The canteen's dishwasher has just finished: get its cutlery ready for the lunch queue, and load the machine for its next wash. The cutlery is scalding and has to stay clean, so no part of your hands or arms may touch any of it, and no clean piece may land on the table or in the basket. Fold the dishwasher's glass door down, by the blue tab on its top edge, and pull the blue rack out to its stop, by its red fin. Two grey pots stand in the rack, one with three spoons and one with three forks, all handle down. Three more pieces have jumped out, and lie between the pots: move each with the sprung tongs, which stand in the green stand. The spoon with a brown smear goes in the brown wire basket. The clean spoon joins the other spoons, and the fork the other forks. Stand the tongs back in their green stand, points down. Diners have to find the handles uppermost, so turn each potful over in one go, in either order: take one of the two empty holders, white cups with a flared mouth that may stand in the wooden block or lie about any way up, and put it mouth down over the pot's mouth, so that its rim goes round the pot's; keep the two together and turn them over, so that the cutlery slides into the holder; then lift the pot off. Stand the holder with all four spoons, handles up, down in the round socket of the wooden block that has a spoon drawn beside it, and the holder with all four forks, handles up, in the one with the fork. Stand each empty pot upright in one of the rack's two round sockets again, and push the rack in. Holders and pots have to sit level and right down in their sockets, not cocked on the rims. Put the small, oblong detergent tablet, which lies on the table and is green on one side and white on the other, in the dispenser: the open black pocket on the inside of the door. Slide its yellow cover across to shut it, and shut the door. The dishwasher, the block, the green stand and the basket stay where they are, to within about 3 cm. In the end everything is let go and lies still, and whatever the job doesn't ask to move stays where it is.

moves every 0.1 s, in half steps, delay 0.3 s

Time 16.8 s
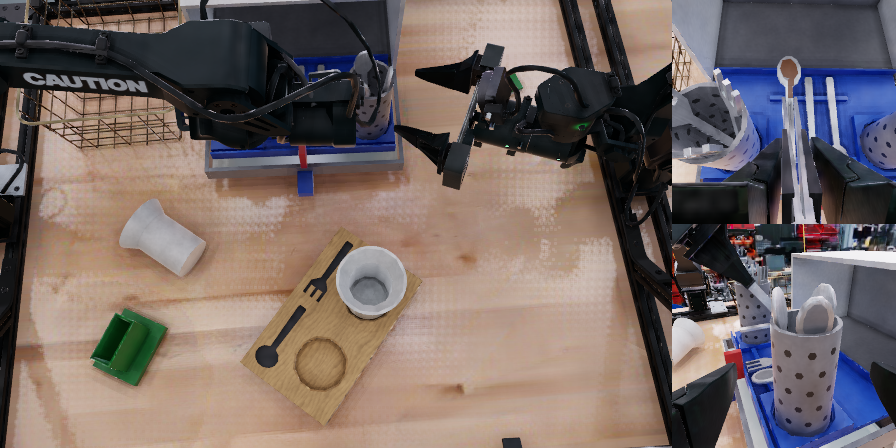C571 R516656349408512536537499593079 L474650348501577564600497502014

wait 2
L503484494499506492490
L503470486497512484490
L496436476495522465490
L489410469494530453490
L461396483506528452490
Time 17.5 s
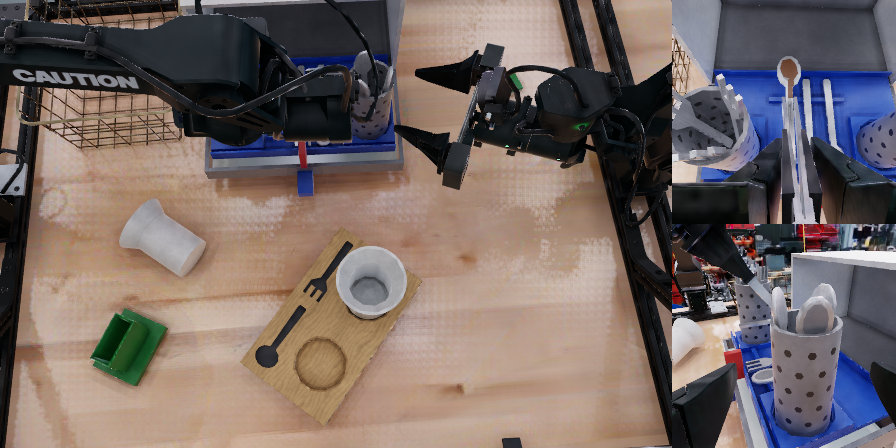C571 R516656349408512536537499593079 L474648348505577563600494499014

L436400500519522462490
L407428530530502479490
L396452547535488493490
L388482563530478507490
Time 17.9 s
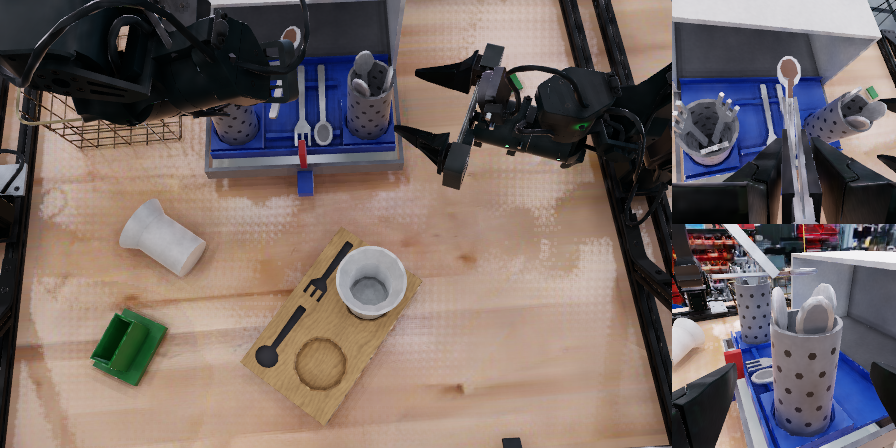C571 R516656349408512536537499593079 L469630344539570560592465481014

L386498566525474514490
L388524565514474521490
L390538561504476524490
L395560553485478529490
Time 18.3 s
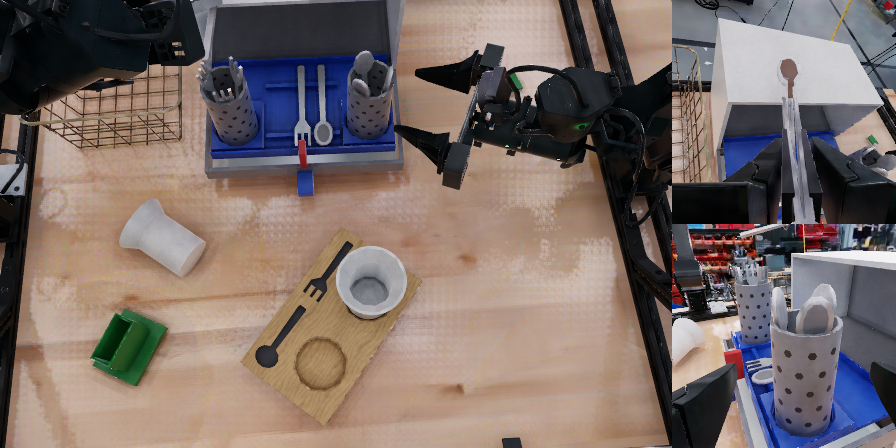C571 R516656349408511536537499593079 L449621354536554576592466481014

L400572548473480530490
L411588536464484527490
L421598527458488524490
L453606514471492514490
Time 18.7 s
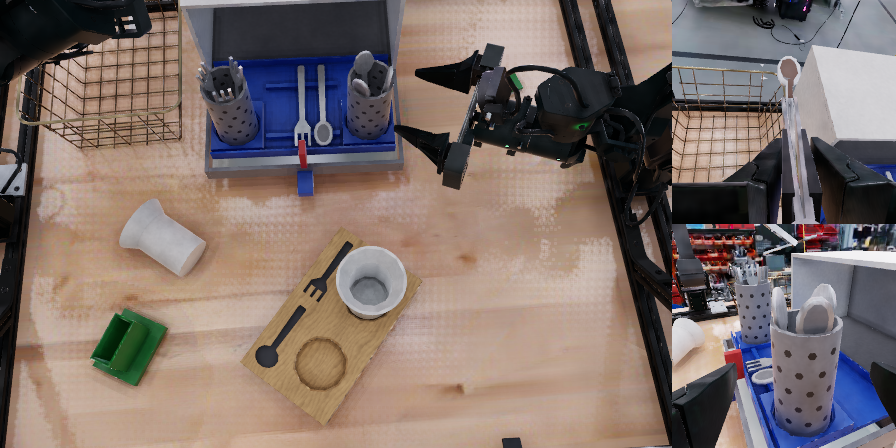C571 R516656349408511536537499593079 L427629366513560579598483497014

L483606507486496505490
L500606502
L502602500
L502594500
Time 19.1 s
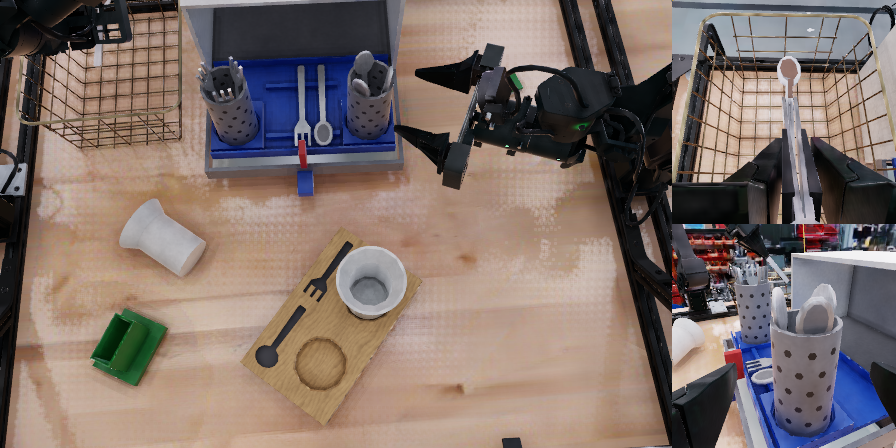C571 R516656349408511537537499593079 L413649371497577564600498507014

L502584500
L502560500
L500540500
L500520500
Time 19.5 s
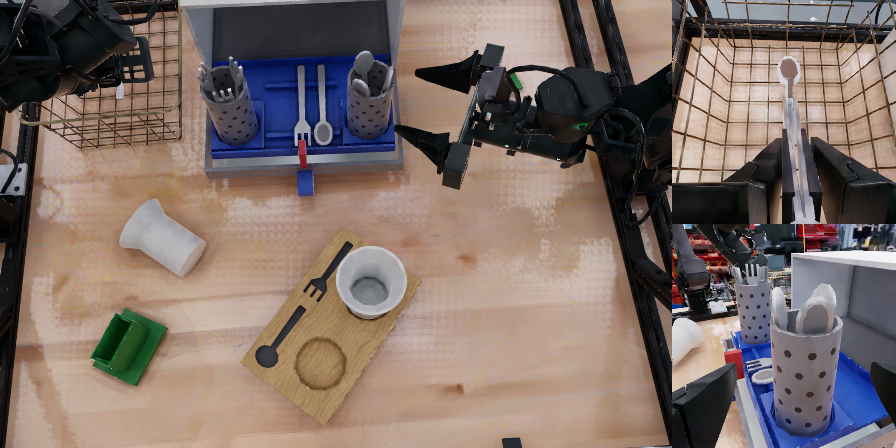C571 R516656349408512537537499593079 L413670371497577563600497508014

L500508500
hold
hold
L502500498500502500514
